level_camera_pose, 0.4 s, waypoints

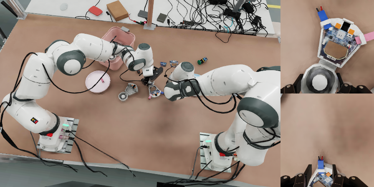R 196 1047 486, -15 99 5, -37 0 -93, 44. L 92 1103 586, 17 97 -15, -67 0 -74, 66. Camera 1122, 1 91 41, 100 -2 0
R549762371485599505463500407044 L523776397517597485433500426066

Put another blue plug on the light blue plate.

R548762373485599506462500407044 L524775397517597484432500427026
